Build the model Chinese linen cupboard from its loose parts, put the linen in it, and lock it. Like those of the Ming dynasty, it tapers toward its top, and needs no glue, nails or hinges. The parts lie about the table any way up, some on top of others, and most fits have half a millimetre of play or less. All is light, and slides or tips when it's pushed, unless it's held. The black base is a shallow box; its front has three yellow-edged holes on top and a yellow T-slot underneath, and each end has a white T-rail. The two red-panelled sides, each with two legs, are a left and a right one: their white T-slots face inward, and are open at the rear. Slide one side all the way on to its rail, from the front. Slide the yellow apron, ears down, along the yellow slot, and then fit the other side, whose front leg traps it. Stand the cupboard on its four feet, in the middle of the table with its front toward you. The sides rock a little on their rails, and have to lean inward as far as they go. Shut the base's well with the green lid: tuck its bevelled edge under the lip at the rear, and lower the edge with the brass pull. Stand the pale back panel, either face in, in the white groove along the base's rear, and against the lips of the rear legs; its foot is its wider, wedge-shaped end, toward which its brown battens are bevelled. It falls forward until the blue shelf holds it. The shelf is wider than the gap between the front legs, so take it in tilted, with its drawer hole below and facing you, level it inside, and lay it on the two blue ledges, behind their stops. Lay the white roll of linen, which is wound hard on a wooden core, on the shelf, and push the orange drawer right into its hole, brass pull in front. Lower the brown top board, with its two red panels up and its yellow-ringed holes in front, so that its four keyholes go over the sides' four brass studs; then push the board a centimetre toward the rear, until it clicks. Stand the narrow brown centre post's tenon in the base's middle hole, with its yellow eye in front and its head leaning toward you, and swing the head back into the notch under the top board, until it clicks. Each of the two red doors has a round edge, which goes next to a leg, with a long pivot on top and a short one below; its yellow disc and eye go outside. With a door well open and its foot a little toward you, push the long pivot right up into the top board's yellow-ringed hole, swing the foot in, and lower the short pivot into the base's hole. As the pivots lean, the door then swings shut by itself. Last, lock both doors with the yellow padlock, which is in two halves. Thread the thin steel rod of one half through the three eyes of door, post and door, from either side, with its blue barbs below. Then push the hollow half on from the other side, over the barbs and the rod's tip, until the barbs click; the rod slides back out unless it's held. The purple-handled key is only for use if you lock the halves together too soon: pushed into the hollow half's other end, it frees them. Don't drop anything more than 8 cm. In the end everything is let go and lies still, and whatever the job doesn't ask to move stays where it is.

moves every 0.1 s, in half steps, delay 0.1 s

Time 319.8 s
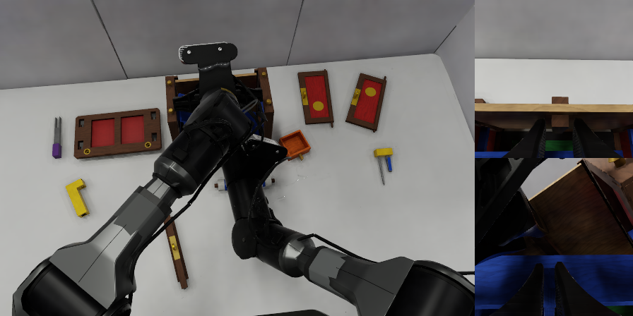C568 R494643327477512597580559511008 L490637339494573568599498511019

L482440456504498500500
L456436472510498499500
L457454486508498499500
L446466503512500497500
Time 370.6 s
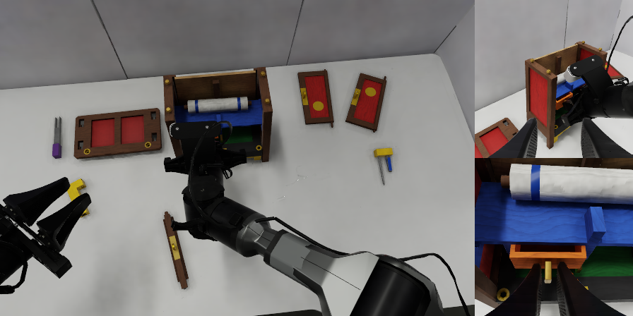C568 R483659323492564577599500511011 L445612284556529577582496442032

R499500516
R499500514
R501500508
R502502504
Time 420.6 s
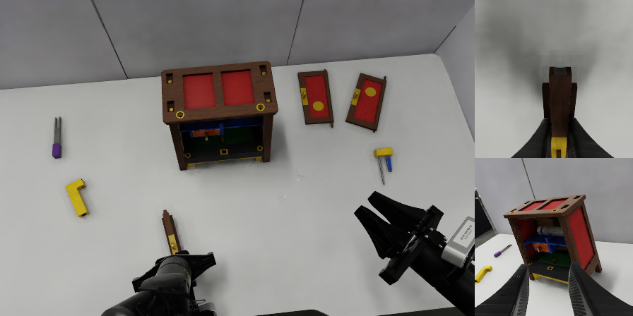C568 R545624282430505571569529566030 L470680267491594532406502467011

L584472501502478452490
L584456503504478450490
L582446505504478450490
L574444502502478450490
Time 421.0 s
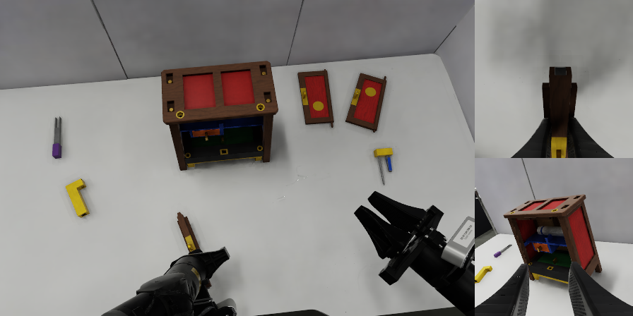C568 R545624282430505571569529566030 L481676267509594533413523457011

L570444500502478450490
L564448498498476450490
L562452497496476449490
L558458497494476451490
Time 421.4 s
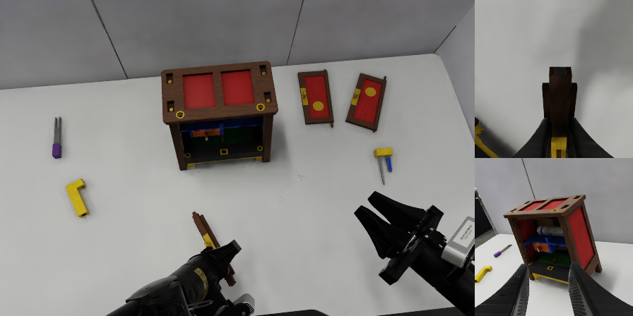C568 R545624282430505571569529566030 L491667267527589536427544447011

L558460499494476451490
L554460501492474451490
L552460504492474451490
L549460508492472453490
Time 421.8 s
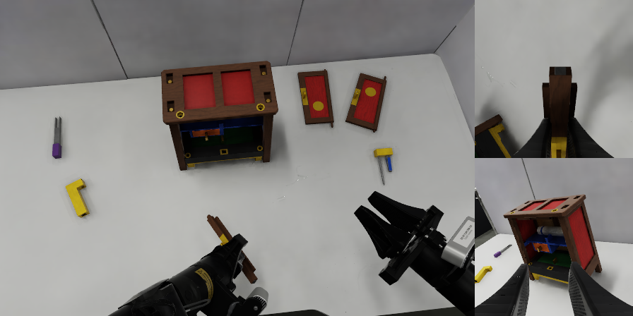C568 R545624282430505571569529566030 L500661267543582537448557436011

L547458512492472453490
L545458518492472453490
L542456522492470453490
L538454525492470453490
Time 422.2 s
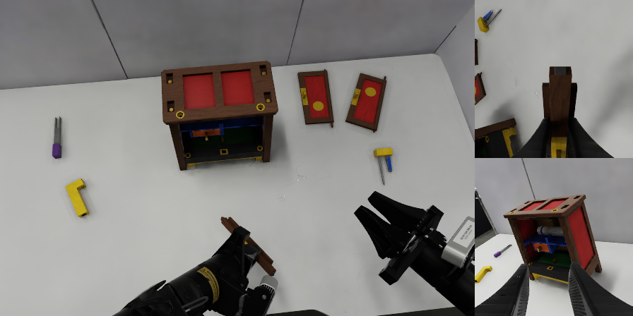C568 R545624282430505571569529566030 L507655269555573541472563427011

L536454529494470453490
L533454533494468455490
L531456539494468455490
L524460542496466457490
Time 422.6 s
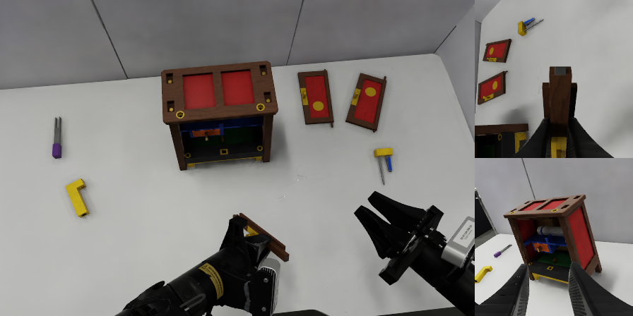C568 R545624282430505571569529566030 L511650272562563547495563423011

L522460546496466457490
L516460550496464457490
L512460551498462458490
L504462552497462460490
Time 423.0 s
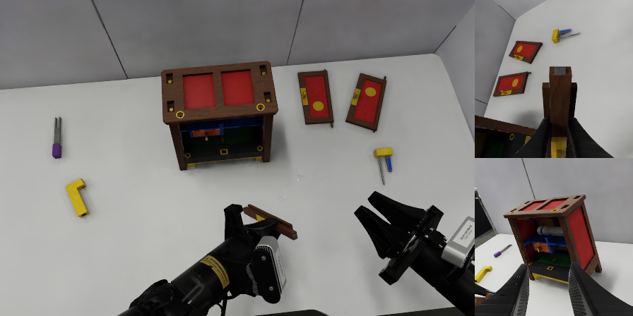C568 R545624282430505571569529566030 L514643279564550558525558422011

L499466554497460460490
L493468556499460462490
L489470555499458462490
L483472555499458464490
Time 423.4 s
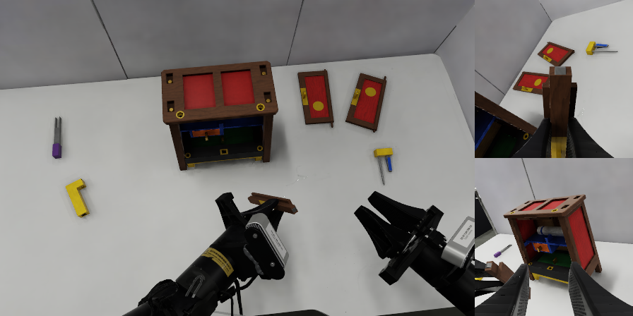C568 R545624282430505571569529566030 L515639285561541568548550428011

L479474554499458464490
L475478554501456466490
L471480554501456468490
L465484551503454468490
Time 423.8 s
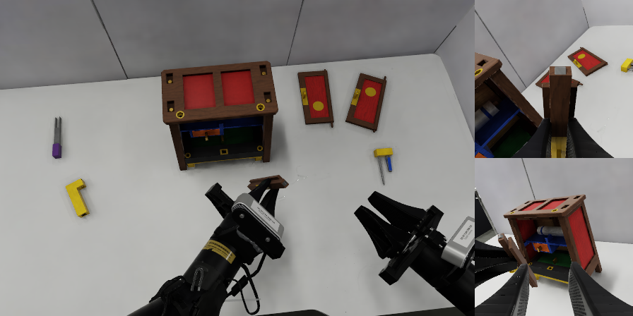C568 R545624282430505571569529566030 L512635294549531581573536442011

L462486549503454470490
L460492545503454470490
L456494540502454472490
L455500536502452474490
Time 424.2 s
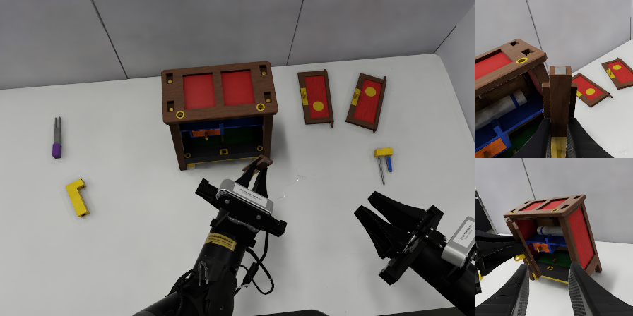C568 R545624282430505571569529566030 L507634301533526591589523461011

L453502534502452474490
L451508530504450476490
L449510528504450478490
L449518530504450478490
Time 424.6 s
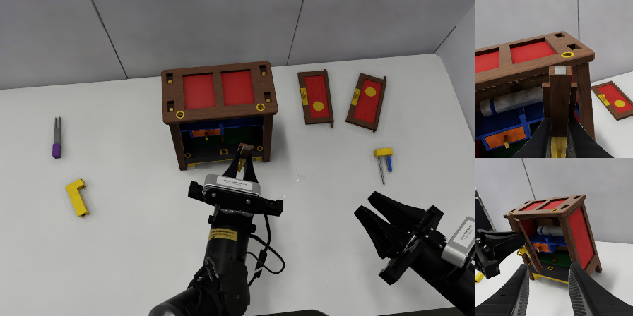C568 R545624282430505571569529566030 L500635306513523596598510484011

L449522532504450478490
L464516523503464486490
L472518526504478494490
L480516528504488500490
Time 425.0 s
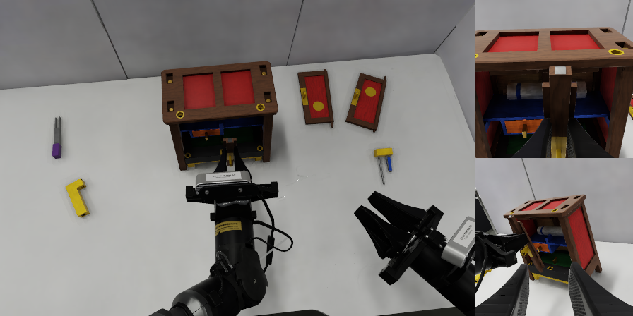C568 R545624282430505571569529566030 L495638310494523597600500506011

L481518533506492503490
L483514531506494503490
L488510527506496503490
L492504523506498501490
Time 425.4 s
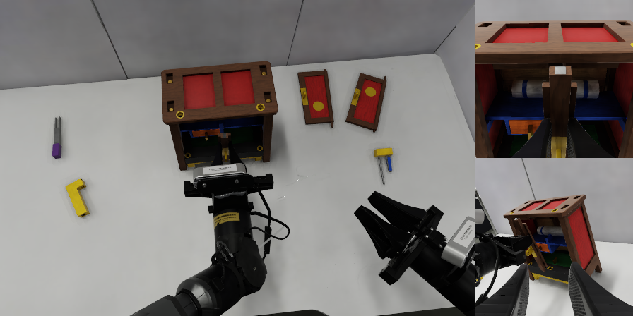C568 R545624282430505571569529566030 L493641314491523597600500510011

L494502524
L496502524
L498504524
L498504520
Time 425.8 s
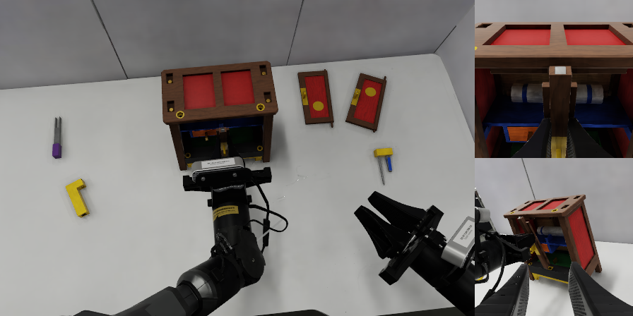C568 R545624282430505571569529566030 L493642316490523597599499510011

L497502514
L497502510
L495500508
L496500506
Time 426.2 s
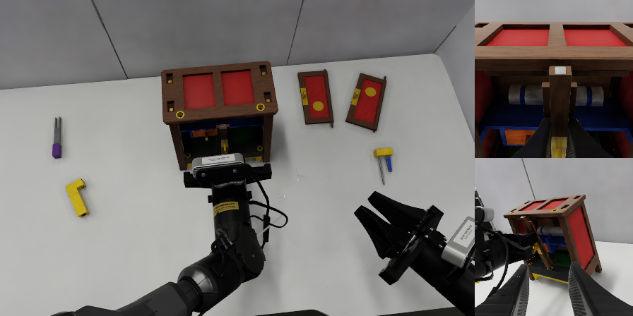C568 R545624282430505571569529566030 L493642318490523597599499510011

L496500506
L497500506
L496500504
L496498502
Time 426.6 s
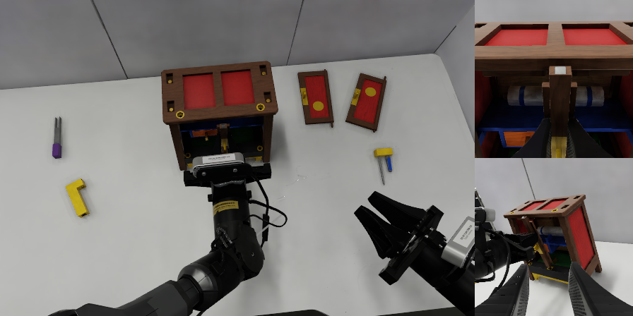C568 R545624282430505571569529566030 L493643318491522597600500510011

L496496502
L498498500
hold
hold
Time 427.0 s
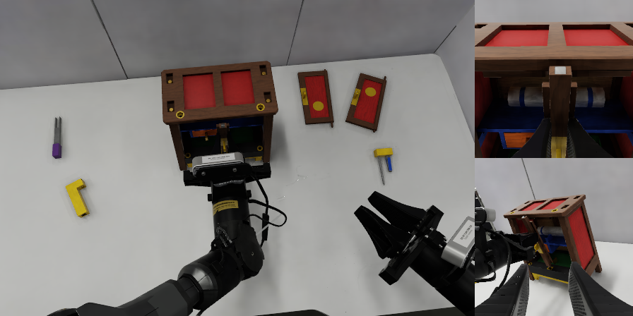C568 R545624282430505571569529566030 L493643319490521597600500510011

hold
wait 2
L500502496500498498490
L499504492502496498490
L501508492
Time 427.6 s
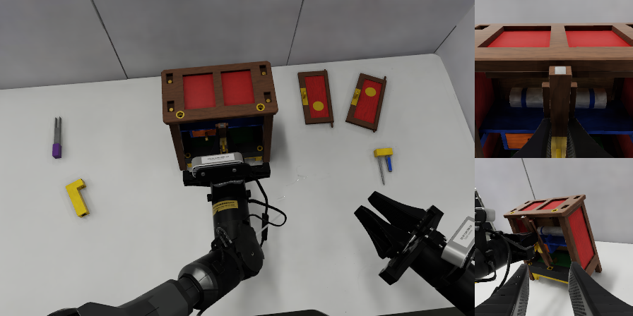C568 R545624282430505571569529566030 L492642319490521597599500510011

L501512492500498502490
L501516494
L500516496
L502516498498502500490
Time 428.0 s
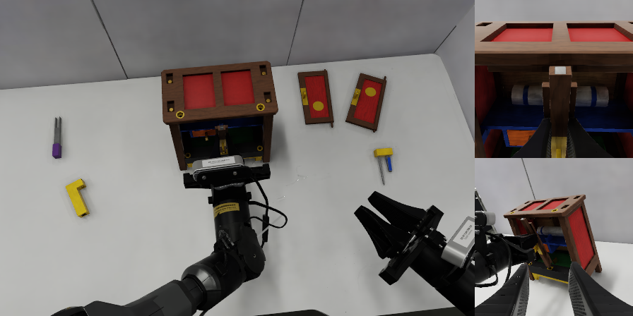C568 R545624282430505571569529566030 L492643318488520597599500512011

L504518500
L504516500
L502512500
L500506500
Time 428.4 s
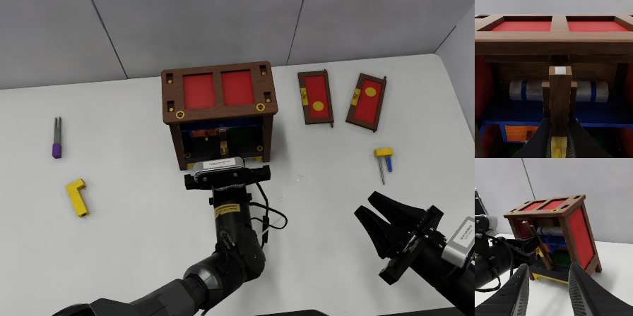C568 R545624282430505571569529566030 L492645318489520597599499512011

L500506500
L500506500
L500506500
L500506500
L500506500
L500504498
L500504498
L500504498
L500504500
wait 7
L500498502496502498490
L500492504
L499486506494500497490
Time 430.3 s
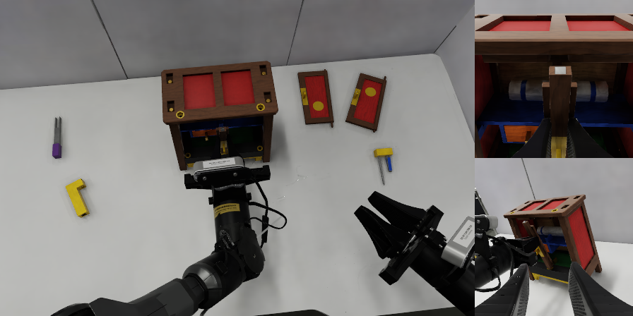C568 R545624282430505571569529566030 L492645319490520597599499511011

L497484508
L499484510494498496490
L499484512492498495490
L499484514490498495490
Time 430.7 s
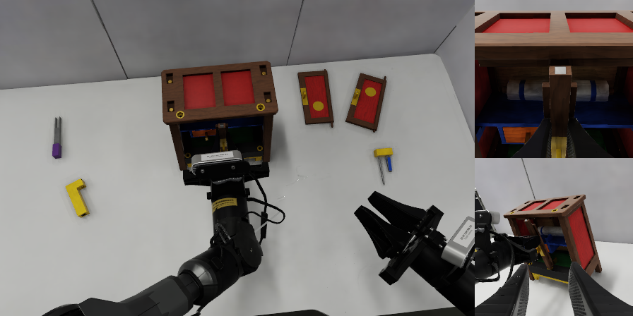C568 R545624282430505571569529566030 L492645320490524597599499510011

L499484514488498495490
L499484514488498495490
L499486514488498497490
L499490514490498497490
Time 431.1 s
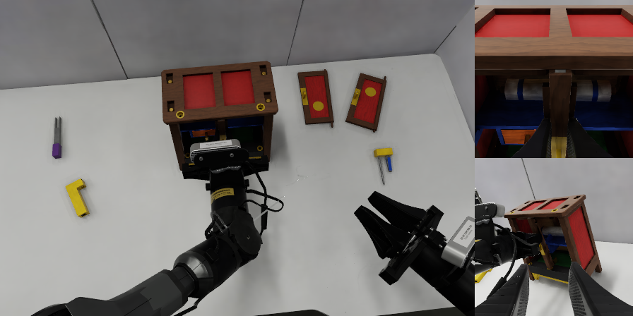C568 R545624282430505571569529566030 L492645321491532594600499510011

L499496512490498499490
L499502510490498499490
L499500506494498499490
hold
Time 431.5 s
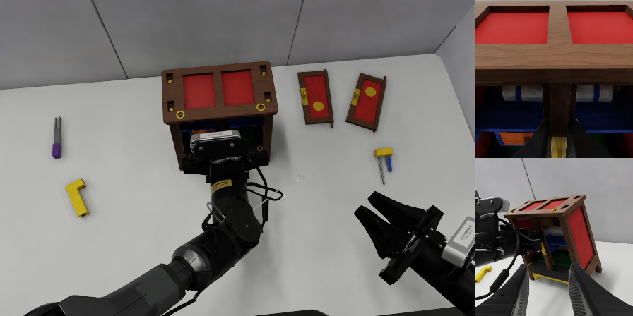C568 R545624282430505571569529566030 L492645323491538592599500510011

hold
hold
R512500527500506496500 L500498502498498498515
R521500556499512490500 L500498502500498500515
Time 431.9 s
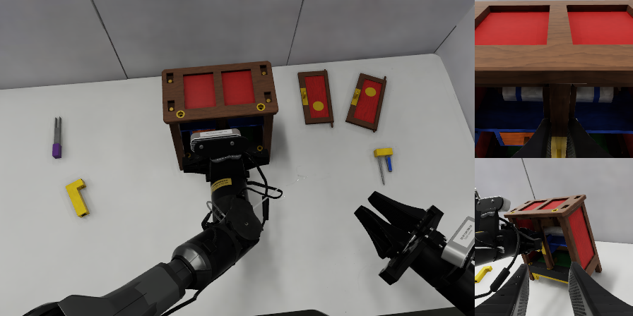C568 R545624282430505571569529566030 L492645323491538592599500510011

R523498558501512490500 L500498502500500500512
R529500565499516486500 L496492504
R532502571497518484500 L498490502
R535502579498520482500 L498490502
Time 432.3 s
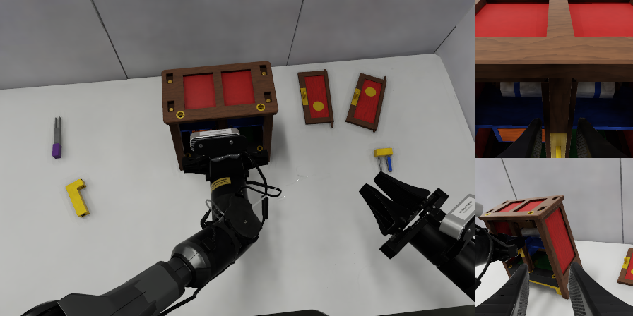C568 R549625292436511576575527560030 L492646323491541591599499510025

R539506584496522480500 L498492502
R539512584494524479500 L498492502
R539514584492524479500 L498492502
R537516583490524479496 L501492488
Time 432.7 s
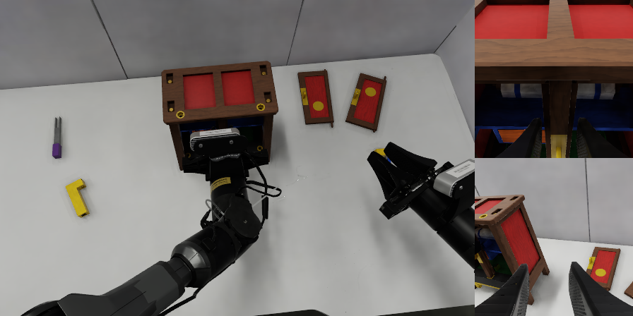C568 R555626303445519582583522551030 L492646324491540591599499510025

R537518583490524481500 L502490476
R535518581490522481500 L505490464500500502500
R531520583488522481500 L506486456
R527520585486522481500 L504484450
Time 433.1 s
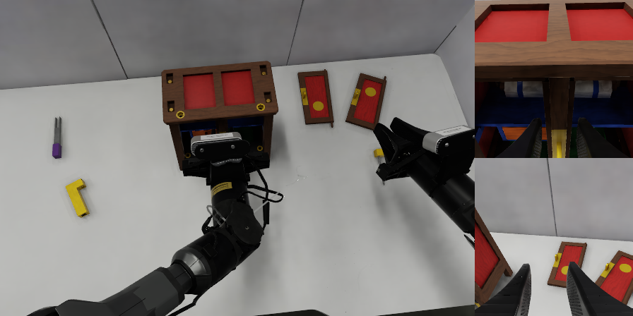C568 R561630317459530586591516537027 L492645322490539592599501510025

R523522584486520481500 L502484448
R517524582483520483500 L485488463490506497500
R511526581483518485500 L468494477484512497500
R507528583481518484500 L455500488478518498500
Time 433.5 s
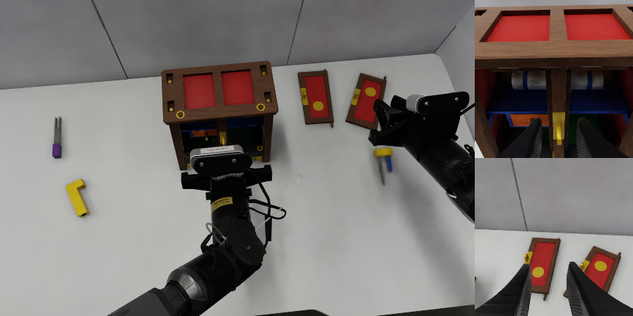C568 R565636333475543587597509524027 L492641315492540591600501509025

R505518555489512489500 L468506493482514498500
R498520552487510489495 L466508493482518496500
R489524559485510489495 L460508493480522496500
R484532573481512488500 L452506494478526496500
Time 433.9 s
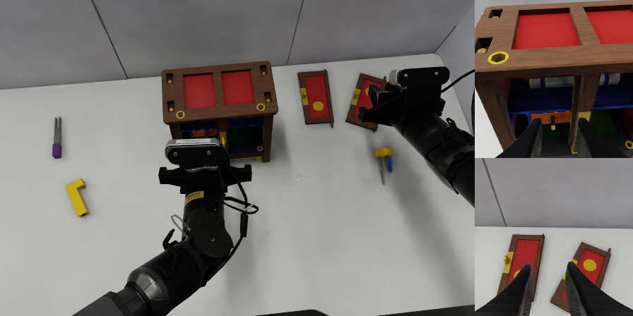C568 R565641343485552584599504515024 L485640314499547588600500501025

R490520549487510493500 L466504495484520497500
R482524543487508493500 L467500487488520495500
R474530546484506495500 L462496481489524493500
R463540557481506492500 L452494478487530491500
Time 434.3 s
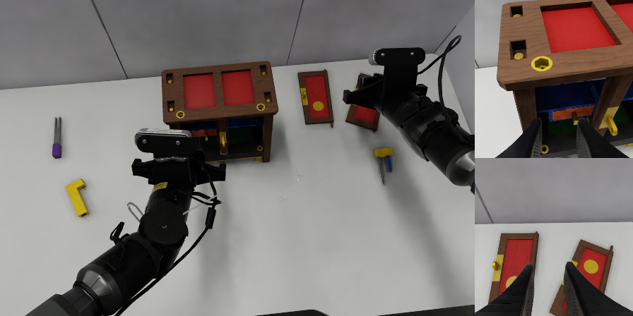C568 R563647351491560580600502509022 L477639315506553585600500493025

R475526538486504495500 L467496483491524493500
R469530529484504495500 L472490476495524494500
R461536531482502494500 L467486465497526494500
R449544538478502496500 L457480458497530492500
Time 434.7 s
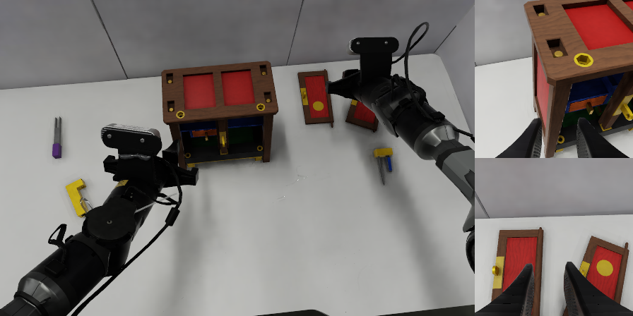C568 R558655359496569573600500506022 L468637312518556581598495481025

R442554525476500496500 L454474452501530490495
R441556515474500498500 L458472448503530490495
R441554509476498498500 L462470447507530489500
R446548499476496498500 L465464441511528489500
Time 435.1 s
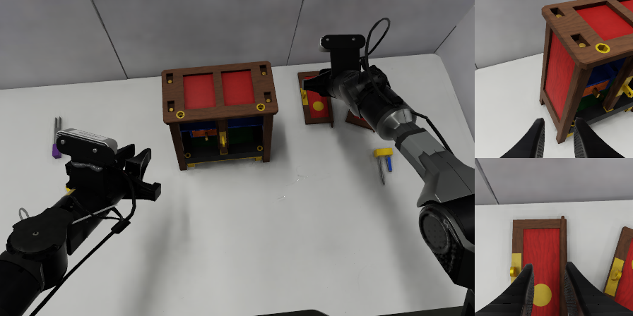C568 R550664363498577563600499504022 L459633307529555578595493469021

R451542492478496498500 L465458437515528489500
R457532490482496498500 L471458439515526489500
R472514494490496499500 L477458438519526492500
R486498499 L485462439519524494500
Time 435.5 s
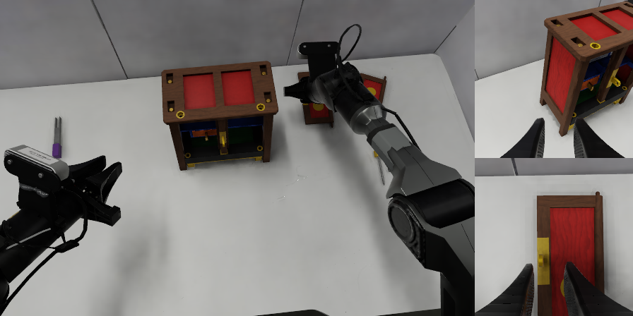C568 R541675362498586551600499506022 L449625298541547578590492457021

R496488502 L491464443519524494500
R498484504 L496470453515520493500
R498486504 L506476458512518495500
R500486504 L509480461510514497500
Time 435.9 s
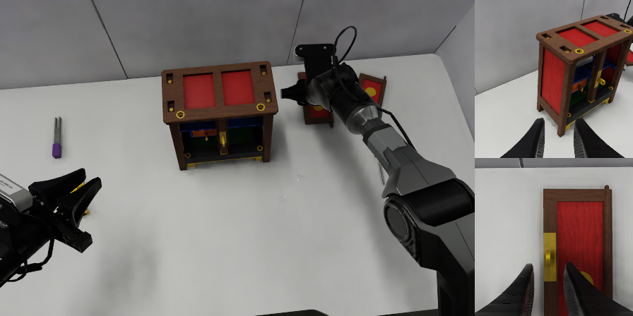C568 R540676362497587550600500506022 L446620291549540578586496449021

R498486504 L513484465510514497500
R500488504 L513488469508512495500
R500490502 L512490473508510495500
R498492502 L512488475506510495500
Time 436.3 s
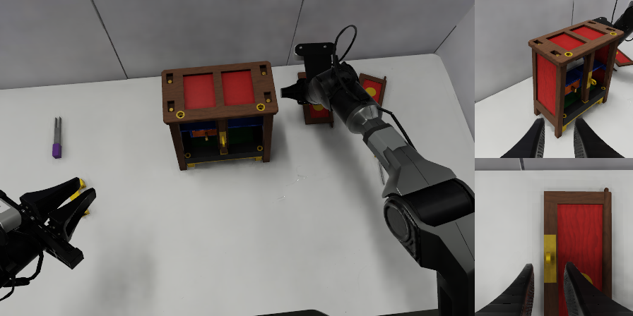C568 R540675362497586550600499507022 L445618287552536577583499444021

R500494500 L512486477506510495500
R500496500 L510484477507510493500
L512490479504508494500
L513494483503506494500
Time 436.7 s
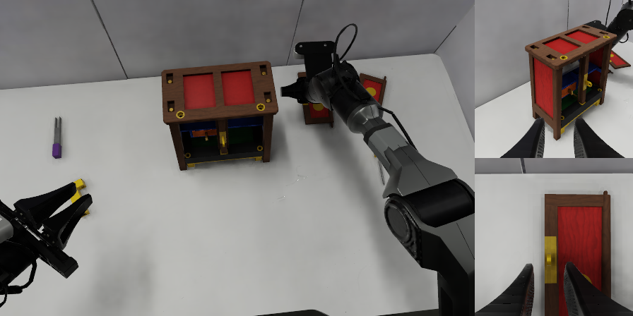C568 R539674362497586551600500507022 L445616284554533577582501442021

L513498489501506494500
L513498491501506494500
L513498491501506494500
L513498491501506494500
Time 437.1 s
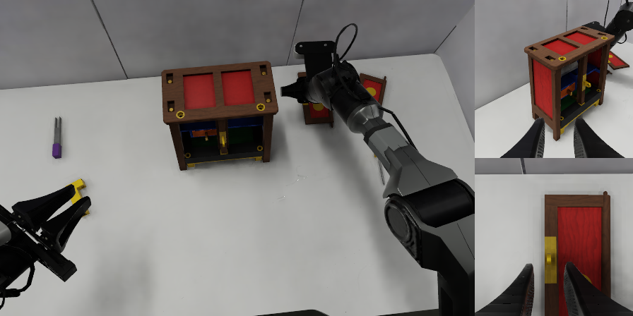C568 R539674362497586551600500507022 L445616283554532577581502442021

L509498493501504494500
L506498497
hold
hold
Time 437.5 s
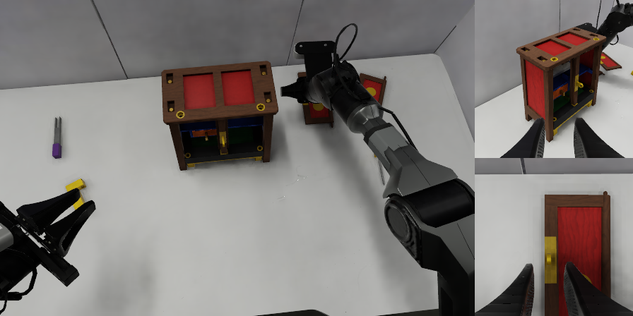C568 R539674362497586551600500507022 L446616282557531576580500440021

hold
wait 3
R505514508
R509526515502502498500
R510530519
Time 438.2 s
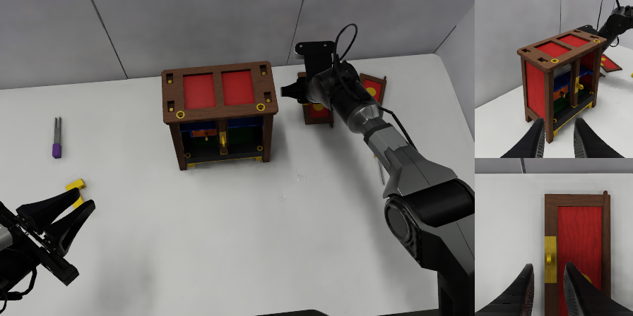C568 R539674362497586551600500507022 L446616282557531576580500440021

R508532521
R506528519
R506522519
R507518515
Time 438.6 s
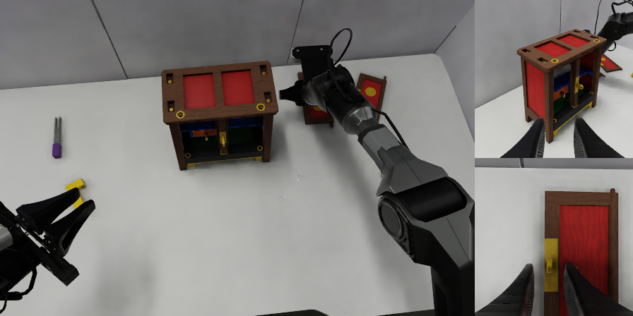C568 R539679363498586550600498508022 L446616282557531576580500440021

R505516514
R503518512502500502500
R501520512
R501518510500500502500
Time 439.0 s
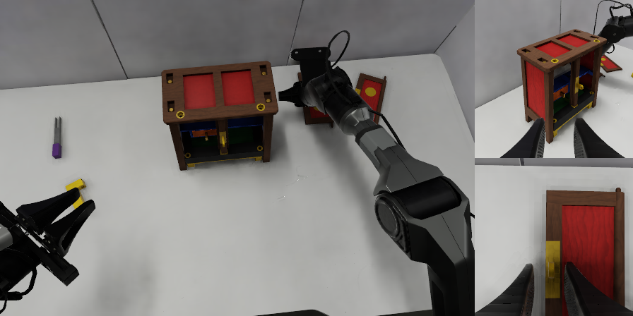C568 R539681364498586550600498508022 L446616282557531576580500440021

R503514508
R503508508
R503506506
R503506506
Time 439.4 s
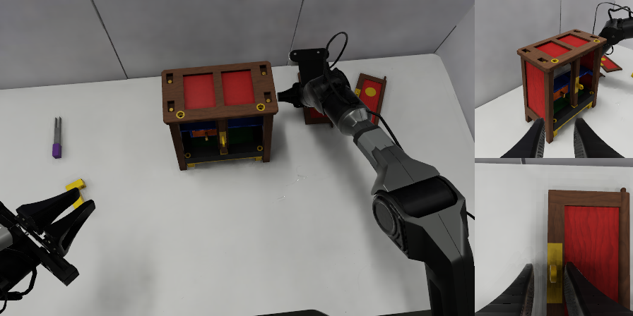C568 R539683365497586551600498509022 L446616282557531576580500440021

R506506504
R506506503
R504504500
hold
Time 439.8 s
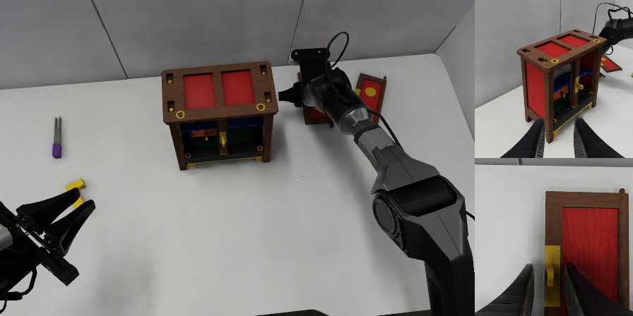C568 R539683365497586550600499508022 L446616282557531576580500440021

hold
hold
R500500502500500500478
R500500500500500500478
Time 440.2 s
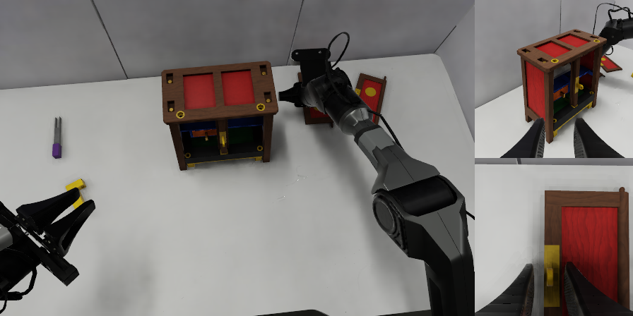C568 R539683365497586550600499508016 L446616282557531576580500440021

R500500500500500500491
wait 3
R496476498
R492452495
R491432485500498500498
